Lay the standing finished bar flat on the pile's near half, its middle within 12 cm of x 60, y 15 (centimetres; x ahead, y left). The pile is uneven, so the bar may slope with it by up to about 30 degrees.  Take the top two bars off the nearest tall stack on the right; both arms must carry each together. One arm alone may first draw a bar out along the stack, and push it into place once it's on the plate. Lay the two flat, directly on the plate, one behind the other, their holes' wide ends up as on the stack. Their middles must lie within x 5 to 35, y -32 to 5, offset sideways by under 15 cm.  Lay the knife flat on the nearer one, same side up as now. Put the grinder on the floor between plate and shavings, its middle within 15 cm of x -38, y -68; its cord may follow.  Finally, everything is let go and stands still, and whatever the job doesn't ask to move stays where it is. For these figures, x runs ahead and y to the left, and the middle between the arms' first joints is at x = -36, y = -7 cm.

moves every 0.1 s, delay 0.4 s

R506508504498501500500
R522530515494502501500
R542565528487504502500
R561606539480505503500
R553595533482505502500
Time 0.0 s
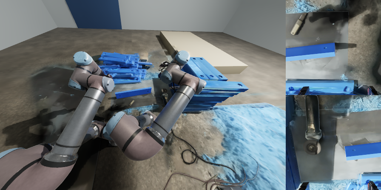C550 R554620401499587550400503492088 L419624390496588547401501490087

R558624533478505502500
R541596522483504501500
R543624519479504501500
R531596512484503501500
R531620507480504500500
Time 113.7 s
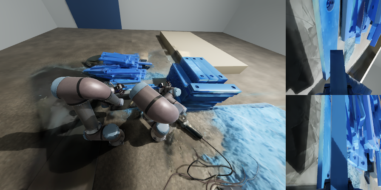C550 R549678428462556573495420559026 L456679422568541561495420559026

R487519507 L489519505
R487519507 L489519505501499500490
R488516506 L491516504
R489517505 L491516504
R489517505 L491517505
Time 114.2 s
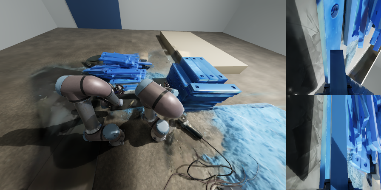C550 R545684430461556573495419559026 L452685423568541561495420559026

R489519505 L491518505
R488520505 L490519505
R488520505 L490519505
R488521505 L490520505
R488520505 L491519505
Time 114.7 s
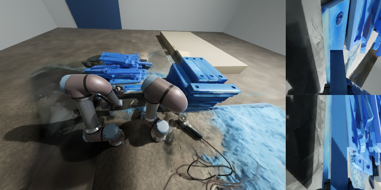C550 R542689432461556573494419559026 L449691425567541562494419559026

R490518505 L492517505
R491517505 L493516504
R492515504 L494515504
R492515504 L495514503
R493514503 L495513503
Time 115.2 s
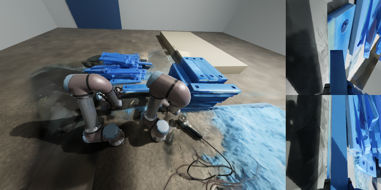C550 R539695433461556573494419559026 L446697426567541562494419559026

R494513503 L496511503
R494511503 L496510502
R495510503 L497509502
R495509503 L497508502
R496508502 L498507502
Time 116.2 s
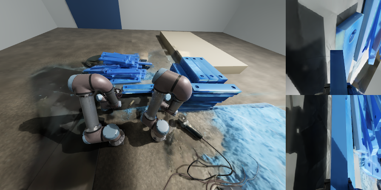C550 R535703435461556573494419559026 L442705428567541562494419559026

R497504502 L500503501
R498503502 L500503501
R498503502 L500502501
R498503502 L500502501
R498503502 L500502501
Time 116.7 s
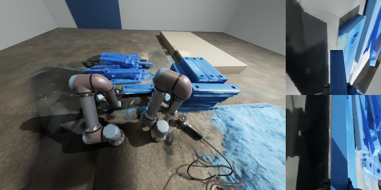C550 R535705435461556573494419559026 L442707429567541562494419559026

R498503502 L500502501
R498503502 L500502501
R498503502 L500502500
R498503502 L500502500
R498503502 L500502500
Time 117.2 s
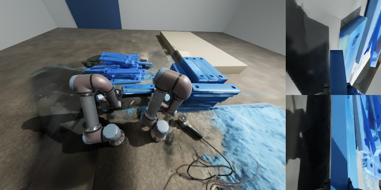C550 R534706435461556573494419559026 L441708429567541562494419559026

R498502502
R499501501
hold
hold
hold
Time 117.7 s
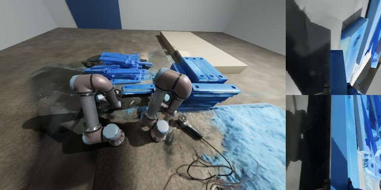C550 R534708436461556573494419559026 L441709429567541562494419559026

hold
L502499500
L502499500
L502499500
R499499501500500500522 L502499500500501500522
R499499501500500500522 L502499500500501500521
R499499501500500500522 L502499500500501500522
R499499501500499500522 L501498500501501500521
R499499501500499501522 L501498500501501500521
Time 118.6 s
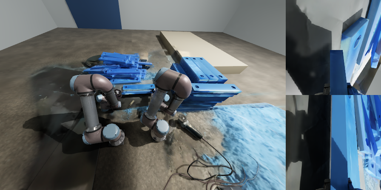C550 R534708436461556573494419559026 L441709429567541562494419559026

R501499501500500500507 L501498500501500500506
L501498500
hold
hold
hold
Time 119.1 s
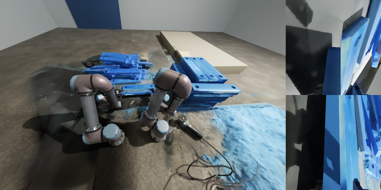C550 R533708436461556573495419559048 L441709429568540562495419559048

hold
hold
hold
R500505499 L500504499
R500510497 L500508498
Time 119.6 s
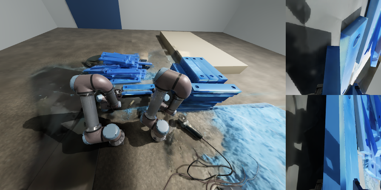C550 R533707436461556573495419559048 L441709429567540562494419558048

R499515496 L500511497
R499518495 L501514496
R499519494 L501515495
R499520494 L501515495
R499517489 L502513490
R499515485 L502511486
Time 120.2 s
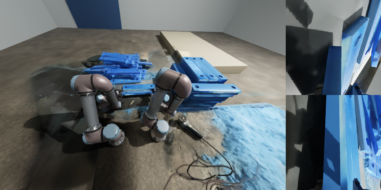C550 R534710435461556573494419558048 L441711428567540562494419558048

R500512480 L502508481
R500509480 L502506481
R501496467495499500500 L503493468495500500500
R502483456491499500500 L504481457491500499500
R497471455484500497514 L492464462489501503500
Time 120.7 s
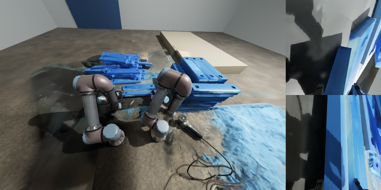C550 R534714433461556573494419558048 L442714426567540562494419558048

R490464458479501494514 L480452471487501507500
R487471468480501493514 L476456483490501509500
R485478477483501494514 L475463492493501510500
R487484485487501494509 L477472497496501509500
R488488490489501495500 L479478500497500508500
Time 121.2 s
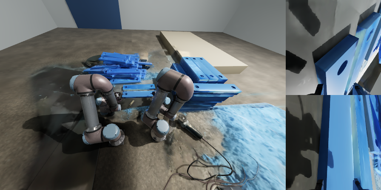C550 R534709422463564567493426567051 L441707416567547558496424565048

R489491493491501495500 L480481503498500508500
R489492495491501496500 L480483505499500507500
R490493496492500496500 L481484506499500507500
R491494496493500496500 L483486505500501506500
R491495496493500496500 L483486505500501506500
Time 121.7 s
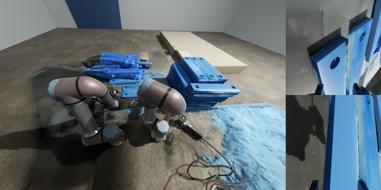C550 R531704417468575558490436576062 L434699415563555555503427569048

R491495496493500496500 L483486505499501507500
R491494496493501496500 L482485506499501507500
R491494496492501496500 L481484506499500507500
R491494496492501496500 L481484506499500507500
R490494496492501496500 L481484506499500507500
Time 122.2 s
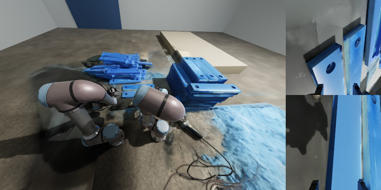C550 R528702416471580552487443581062 L429695416559559555508428569048

R490494496492500496500 L481484506500501507500
R491494497493500496500 L483485505500501506500
R491494497493500496500 L483485505500501506500
R491494497493500496500 L483485505500501507500
R491494496493501496500 L482485506499500507500
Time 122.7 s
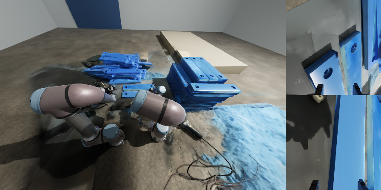C550 R526700415476585546486450585062 L424690418555564554514430570048

R491494496492501496500 L481484506499500507500
R491494496492501496500 L481484506499500507500
R490494496492501496500 L481483506499500507500
R490494496492500496500 L481483506499501507500
R491495496493500496500 L483485505500501506500
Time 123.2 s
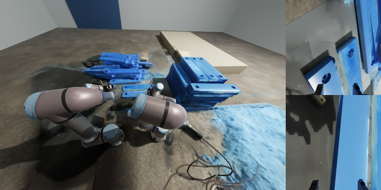C550 R524698414480589540484457589062 L419686419551568553519431570048

R491495496493500496500 L483485505500501506500
R491495496493500496500 L483486505500501507500
R491495496492500496500 L482485506499500507500
R491494496492501496500 L481484506499500507500
R491494495492501496500 L481484506499500507500
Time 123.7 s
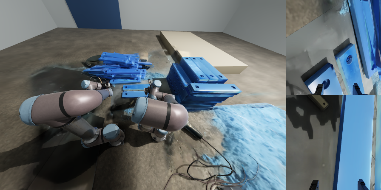C550 R521696414484593533483464592062 L414681421546572552524433570048

R491494495492501496500 L481483506499501507500
R491495495492501496500 L481484506499501507500
R491495496493500496500 L483485505500501506500
R492496496493500496500 L484486505500501506500
R492496497494500497500 L485487504500500505500
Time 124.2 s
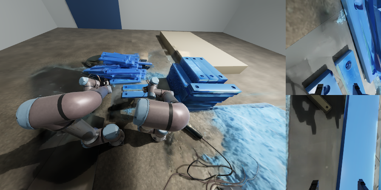C550 R518694412489596526483473595062 L408676423540576551530436571048

R493496497494500497500 L486488504500500505500
R494497497494500497500 L487489504499500505500
R494497497495500498500 L488490504499500505500
R495498497495500498500 L489491503499500504500
R495498497496500498500 L490492503500500504500
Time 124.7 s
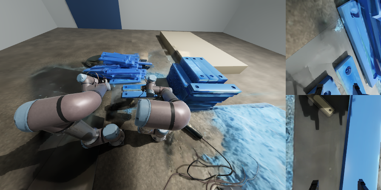C550 R516692412492598520482479596062 L404673424536578551534438571048

R495498497496500498500 L491492503500500503500
R496499497496500498500 L492493502
R496499498496500498500 L492493502500501502500
R497499498497500499500 L493494502
R497499498497500499500 L494495502500501502500
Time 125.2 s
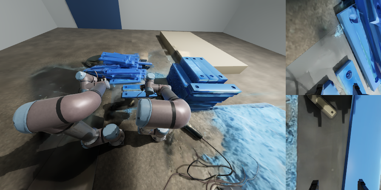C550 R515691411495599515482484597062 L400670425533580550537440571048

R497499498 L494495502
R497500498 L495496502500500502500
R497500498498500499500 L495496501
R497500498 L496497501
R498500498 L496497501500500502500
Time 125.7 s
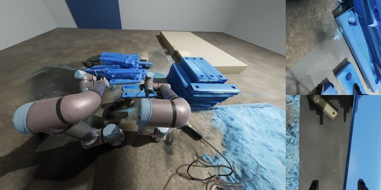C550 R514691411496599513482487597062 L399668425532580550538441571048

R498500498498500499500 L496497501
R498500498 L496497501
R498500499497500499500 L496496501
R498500499 L496496501499500501500
R498500499 L496496501
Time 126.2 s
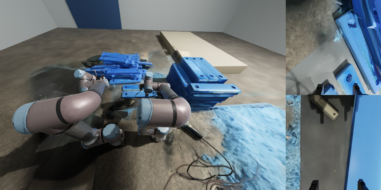C550 R513690410497599512482488598062 L397667426530581550539441571048

R498500499 L496497501500500502500
R498500499498500499500 L496497502
R498500499 L497497501
L498498501
L499498501
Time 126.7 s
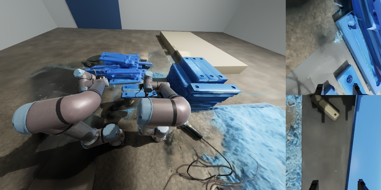C550 R513690410498600510482490598062 L396666426529582550540442571048

L499498501
hold
hold
hold
hold
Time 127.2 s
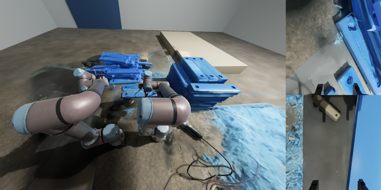C550 R512690410499600508482492598062 L396666426528582550540443571048

hold
R492504500500495500500
R470515500499481499500
R439531498497462498500
R409548492495443497500
R389560484494431496500
R409550484495443497500
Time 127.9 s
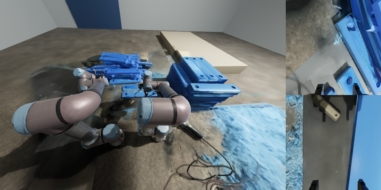C550 R511690410499600508480492598062 L396666426528582550541442571048

R412550477495446497500
R431540478496457497500
R451529483497470498500
R469519489498481499500
R483510494499489499500
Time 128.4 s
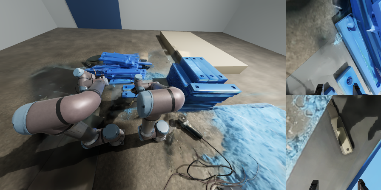C550 R485704407499600502430497571062 L396666426528582550541442571048

R491505497500495500500
R496502499
R498501499
hold
hold
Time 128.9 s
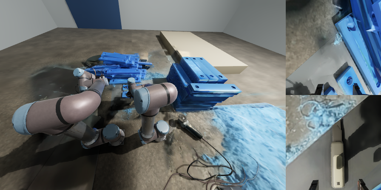C550 R473711403500600500414500552062 L396666426528582550540442571048

hold
hold
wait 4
R498503497
R497506494
R495509491
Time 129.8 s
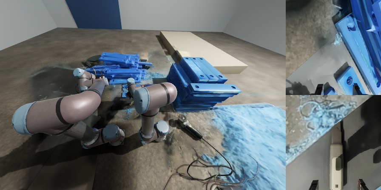C550 R473712403500600500414500551062 L396666426528582550540442571048

R493511489
R493513487
R492513487
R493514488
R493515489
R495515491
R496516494
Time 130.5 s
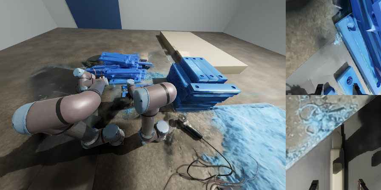C550 R471714400500600500414500551062 L396666426528582550540442571048

R498516496
R498517498
R499517499
R499517499
R499513499
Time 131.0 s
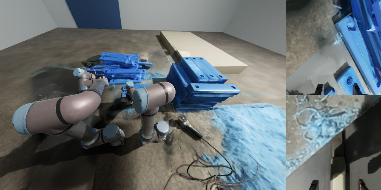C550 R470719397500600500414500551062 L396666426528582550540442571048

R499509499
R499506500
R499503500
R500502500500499500460
R500500500500499500460
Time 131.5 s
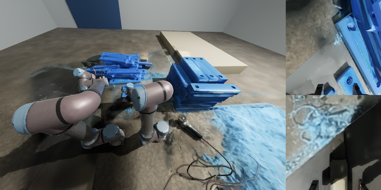C550 R470723397500600500414500551062 L396666426528582550540442571048

R500500500500499500460
hold
R500499500500500500460
R500499500500500500460
R500499500500500500472
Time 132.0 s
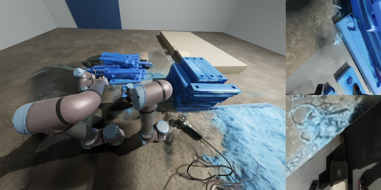C550 R470724397500600500414500551055 L396666426528582550540442571048

R500499500500500500472
R500499500500500500472
hold
hold
hold
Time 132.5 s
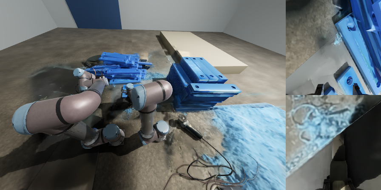C550 R470724397500600500414500550028 L396666426528582550540442571048

hold
R501491503500502500490
R502483506500503500490
R507474518500510500490
R513468531500516500490
R517465541500522500490
R520463548500526500490
R522462552500528500490
R523462553500529500490
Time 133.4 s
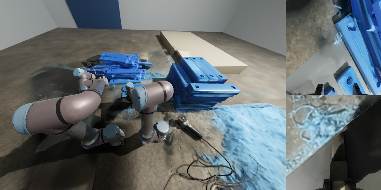C550 R471720399500600500416500554028 L396666426528582550540442571048

R523461554500529500490
R524461554500529500490
R518471541499522500490
R513482528499515500490
R508491516499509500490
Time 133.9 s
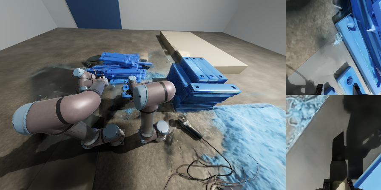C550 R477707416500600500436499577028 L396666426528582550540442571048

R504496508499504500490
R502499504
R501501502
hold
hold
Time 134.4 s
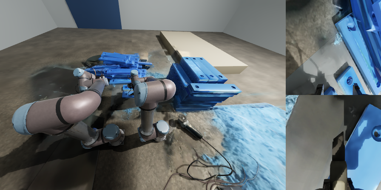C550 R481701424500600500449500586028 L396666426528582550540442571048

hold
R501505502500504500490
R502508504500508500490
R503512507501512500490
R504514508501514500490
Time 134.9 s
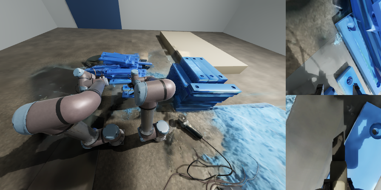C550 R481701425500600499449500586028 L396666426528582550540442571048

R504516509500515499490
R505517510500516499490
R505517510500516499490
R505517511500516500490
R505516511500516500490
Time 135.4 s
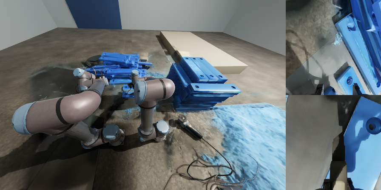C550 R482704426500600500458500591028 L396666426528582550540442571048

R504516511500516500490
R504516511500516500490
R504516511501516500490
R504515510501514500490
R503515508501512500490
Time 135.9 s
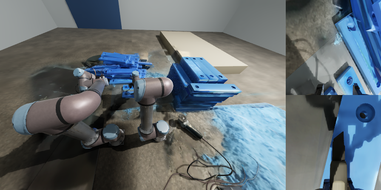C550 R483709429500600499474501597028 L396666426528582550540442571048

R502514505500508500490
R501513503500505500490
R501513501
R501512500
R501509499500500500522
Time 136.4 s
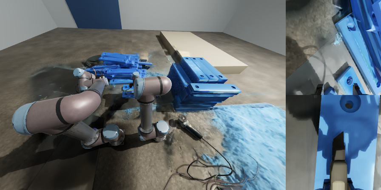C550 R484714433500600500488500599028 L396666426528582550540442571048

R500506499500500500522
R500504499500500500522
R500502499500500500522
R500501499500500500522
R500501499500500500508
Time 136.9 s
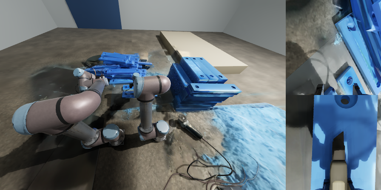C550 R484717433500600500491500600028 L396666426528582550540442571048

hold
hold
hold
hold
hold
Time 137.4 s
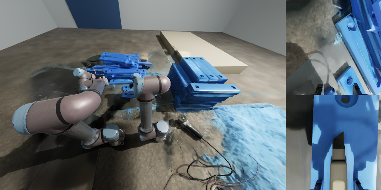C550 R485718433500600500491500600050 L396666426528582550540442571048

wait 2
R500480500
R500462499
R500444495
R500432491
R501427487
R501424483
R501441486
R501459490
R501476494
R500487497
